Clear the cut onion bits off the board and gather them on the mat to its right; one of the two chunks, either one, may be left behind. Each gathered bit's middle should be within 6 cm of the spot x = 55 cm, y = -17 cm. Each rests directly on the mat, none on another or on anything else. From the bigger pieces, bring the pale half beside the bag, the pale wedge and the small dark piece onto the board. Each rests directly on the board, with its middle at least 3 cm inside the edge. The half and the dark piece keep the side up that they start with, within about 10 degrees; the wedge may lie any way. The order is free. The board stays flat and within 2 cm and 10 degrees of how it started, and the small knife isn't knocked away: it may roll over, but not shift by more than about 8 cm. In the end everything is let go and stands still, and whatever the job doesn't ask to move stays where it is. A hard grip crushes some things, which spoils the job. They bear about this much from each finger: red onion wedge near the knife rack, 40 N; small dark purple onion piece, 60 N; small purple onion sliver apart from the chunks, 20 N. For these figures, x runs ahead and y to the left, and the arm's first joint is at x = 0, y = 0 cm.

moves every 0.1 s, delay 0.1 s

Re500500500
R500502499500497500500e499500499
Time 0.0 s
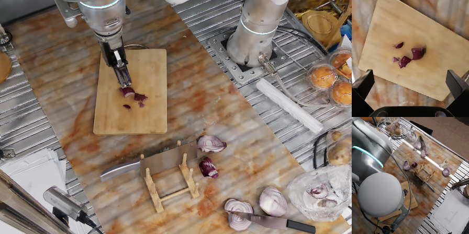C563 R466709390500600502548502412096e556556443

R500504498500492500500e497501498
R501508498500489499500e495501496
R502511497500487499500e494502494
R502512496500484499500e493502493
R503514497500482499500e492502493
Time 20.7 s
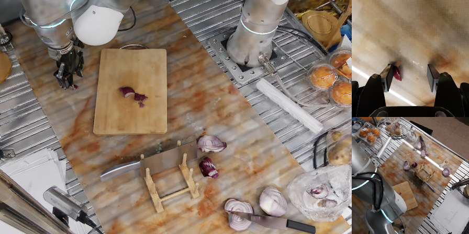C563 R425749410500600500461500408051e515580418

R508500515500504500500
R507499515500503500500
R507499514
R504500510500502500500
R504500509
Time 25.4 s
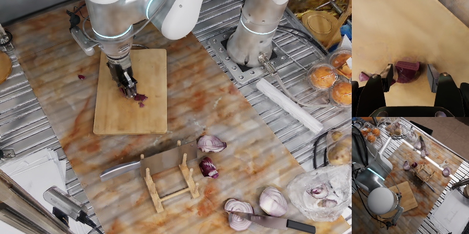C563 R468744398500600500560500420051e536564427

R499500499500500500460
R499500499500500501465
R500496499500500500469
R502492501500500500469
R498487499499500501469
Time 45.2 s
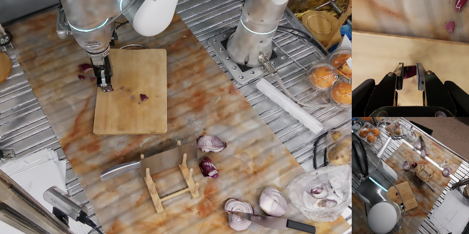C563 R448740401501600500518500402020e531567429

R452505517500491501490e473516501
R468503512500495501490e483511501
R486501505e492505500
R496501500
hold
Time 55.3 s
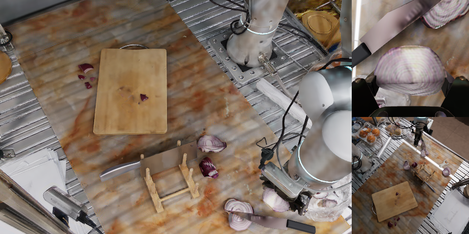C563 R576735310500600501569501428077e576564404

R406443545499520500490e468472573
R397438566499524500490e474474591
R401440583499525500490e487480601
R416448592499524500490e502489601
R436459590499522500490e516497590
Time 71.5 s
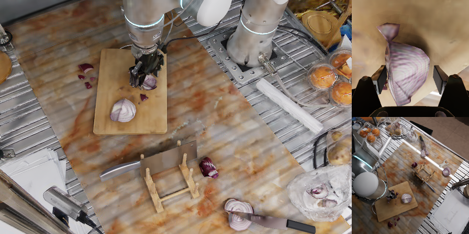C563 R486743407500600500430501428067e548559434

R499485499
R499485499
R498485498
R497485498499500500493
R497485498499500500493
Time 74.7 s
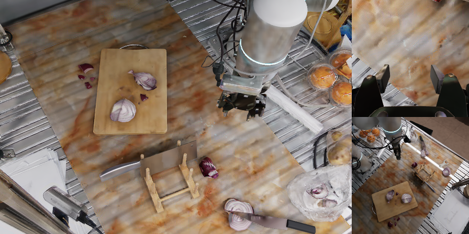C563 R553719363500600500598500480060e567555456

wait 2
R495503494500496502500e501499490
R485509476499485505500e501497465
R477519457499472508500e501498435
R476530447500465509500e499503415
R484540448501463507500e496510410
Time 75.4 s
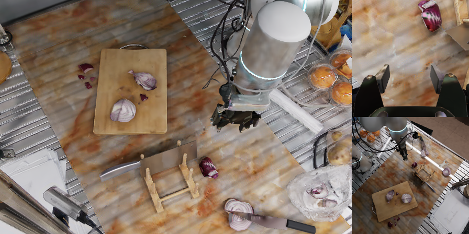C563 R545725347490599494598511518060e567555440

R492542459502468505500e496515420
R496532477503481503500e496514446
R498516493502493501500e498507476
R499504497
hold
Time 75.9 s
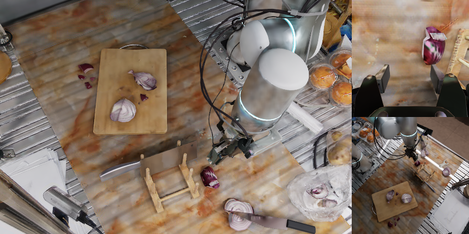C563 R543736336488599493586514548060e566559416

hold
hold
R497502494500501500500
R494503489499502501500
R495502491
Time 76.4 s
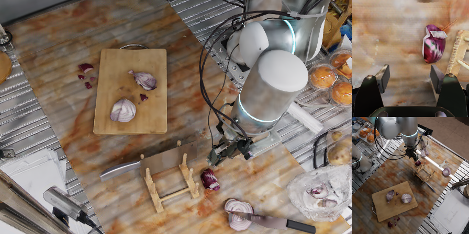C563 R542737333487599493587515547060e566560414

R495502492500502501500
R495503489500503501500
R494503486499503502500
R493503486499502502500
R496503493
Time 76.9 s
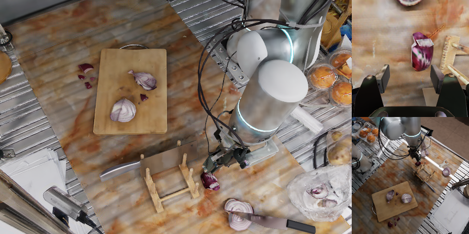C563 R539738328484598492588518543060e567562409

R495505493500502501500
R495507491499503501500
R496511492
R496514497
R497514500
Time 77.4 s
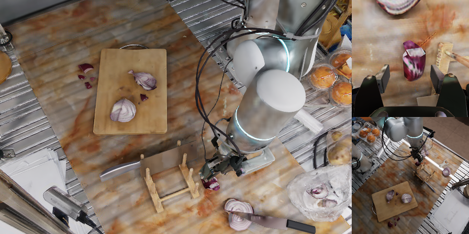C563 R537742325483598491589519541060e567564403

R497512501
R498510500
R499509500
R499507500
R499506500
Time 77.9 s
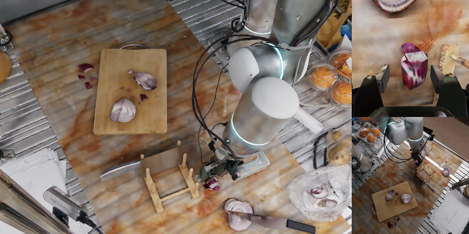C563 R536747325483598492589519541060e568567398

R500504500
R500503500
R501502500500500500460
R500501500500500500460
R501500500500500500460
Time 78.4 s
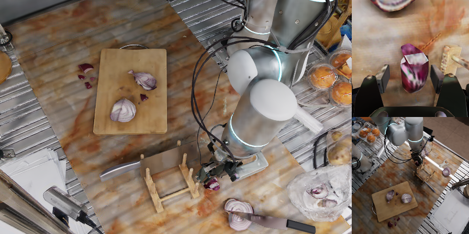C563 R536748324483598492589519541044e568567396

R501500500500500500471
R502495501500500500482
R503490501500500500482
R507486501500499500482
R509487502e496491518
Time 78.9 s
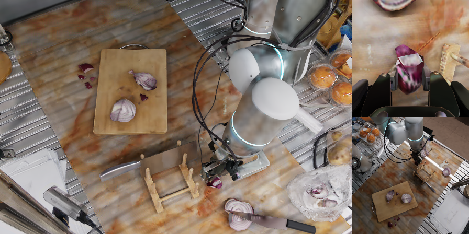C563 R537745325483598492589519541033e567566399

R510488504500500498490
R510489506501500496490
R511488503501500496490
R512486498501500496490
R512486497501500496490
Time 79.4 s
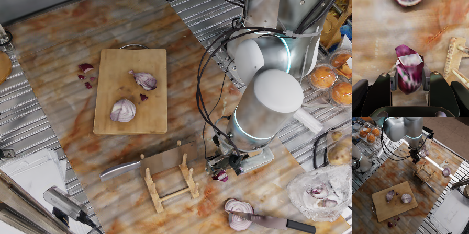C563 R541741329488599496590513541033e564563407

R511485496500500495490
R512485497500499495490
R511486499501500496490
R507490497
R503494494
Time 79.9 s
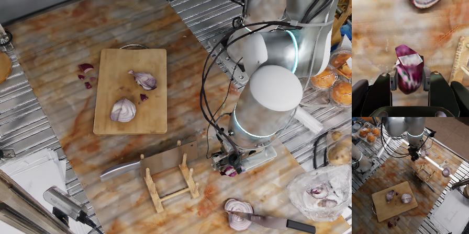C563 R546736330494600498591506542033e563561412

R501498497
hold
hold
R497495505499502500490e501497508
R489486519500508500490e504492525
R481476540500516501490e507486546
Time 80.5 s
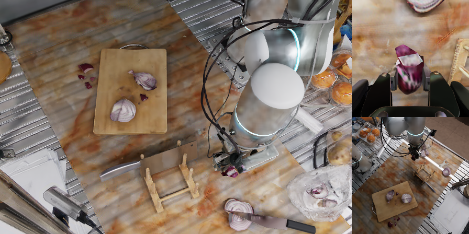C563 R545733332495600498593506537033e564559420

R477470555500521500490e510484565
R481471567500523499490e511487577
R486476570500524498490e512492580
R495483565500521497490e513498575
R501490552499517497490e509502562
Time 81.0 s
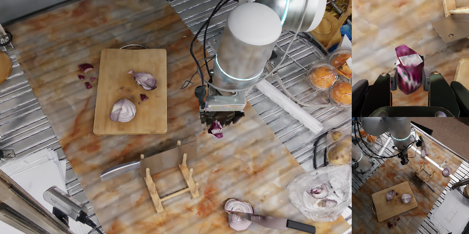C563 R537721362497600501600503497033e568555447

R502496534499511497490e504504542
R501500518500505498490e502502519
R500500505
hold
hold
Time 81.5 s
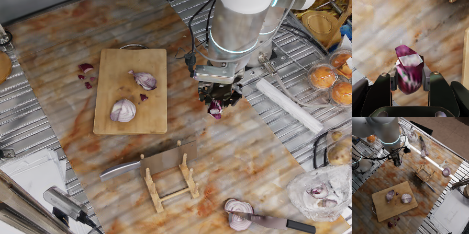C563 R537719370500600500599500487033e569555458

hold
R491502501500501502490e500499496
R468506501501505505490e499498482
R441513506502510508490e496497464
R423521512503513510490e489498450
R420527519504513509490e478501445
R430534525504512506490e468505447
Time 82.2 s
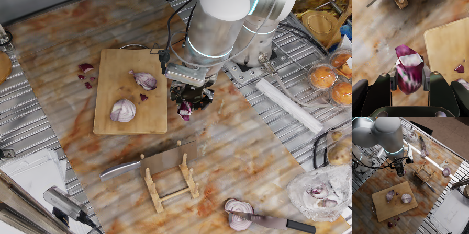C563 R508725372485599502595515474033e565555446

R443536528503511503490e463509456
R461533527503509501490e464510468
R480523518502505500490e475508482
R493511507e488504492
R499504501
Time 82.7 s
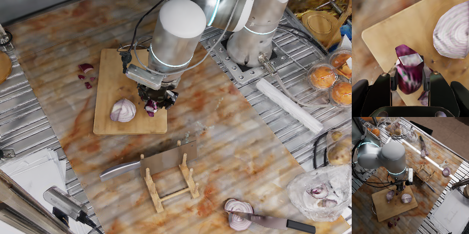C563 R490737381482598508591520463033e553558431

hold
hold
hold
R500504499
R500508499
R500510502
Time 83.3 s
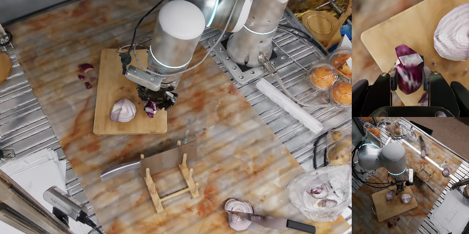C563 R490738380482598507591520463033e552558429

R501511504
R502510504
R502510504
R502508504
R501507504e492502500
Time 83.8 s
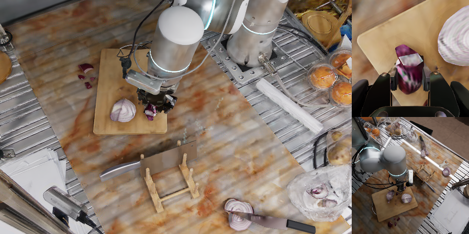C563 R490742380482598507591520463033e549560426

R501504503500500499516e493501504
R501501501500500499516
R502494498500500500516
R502489498500500500510
R502485496
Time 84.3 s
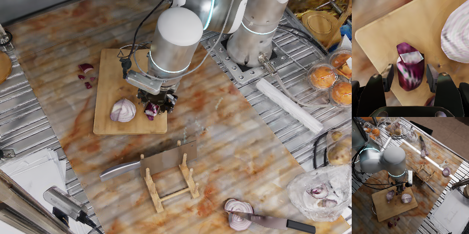C563 R491742382483598508591519463049e549560428

R501484495
R502484495
R501484496
R501484495499500501540
R501484495499500501540
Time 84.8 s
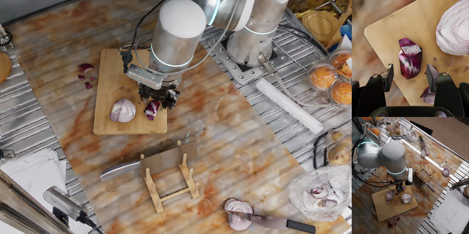C563 R492735381483598508591519462050e554557434

R501490497499499500540
R500495497499499500533
R499498499500500500519
R500499499500500501507
hold
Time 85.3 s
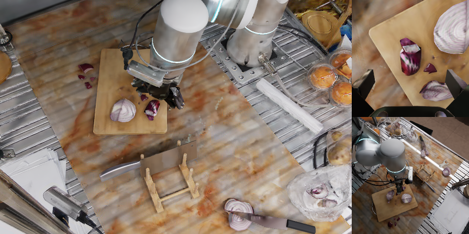C563 R492732380482598507591519463096e556556436

hold
R500500502
hold
R497497501e501500501
R492491504501501499500e505499504
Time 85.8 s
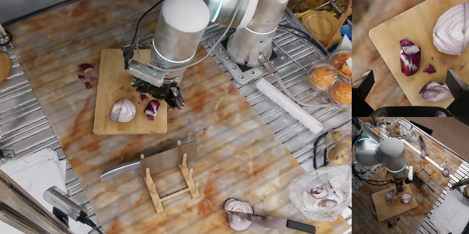C563 R492732380482598507591519463096e557556438

R486482507501502498500e510497509
R483472501498503497500e514496514
R488467496496502495500e516496517
R496467491495501493500e516497518
R503469484493500493500e514498516
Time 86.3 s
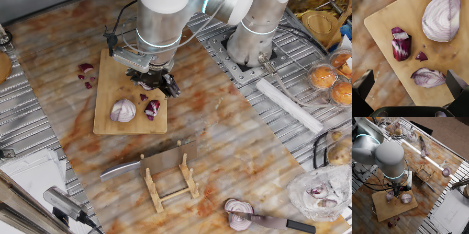C563 R491722385494600507592509461096e562555443

R506473481493499494500e512498514
R504481486495499496500e508499509
R499490491497500499500e503499504
R497496496
R498498499
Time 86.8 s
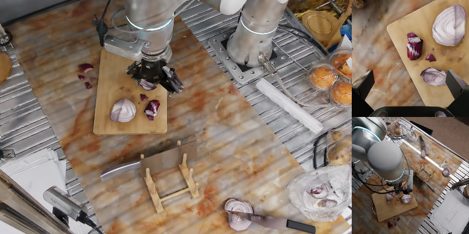C563 R493715380500600500592500462096e566554447

R499499499
hold
hold
hold
hold
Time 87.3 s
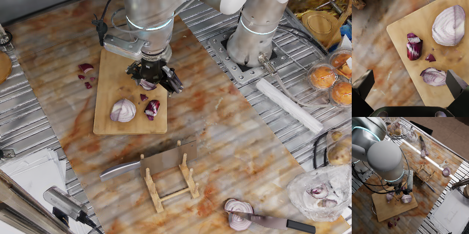C563 R493715380500600500592500462096e566554447

hold
hold
hold
hold
hold
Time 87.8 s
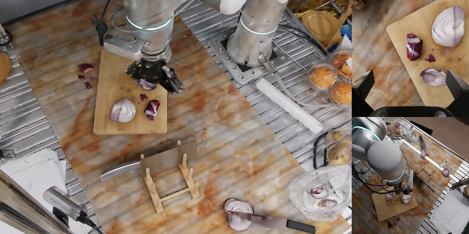C563 R493715380500600500592500462096e566554447

hold
hold
hold
hold
hold
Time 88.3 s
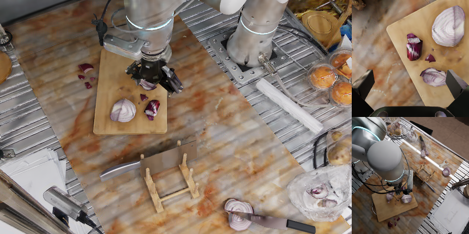C563 R493715380500600500592500462096e566554447

done
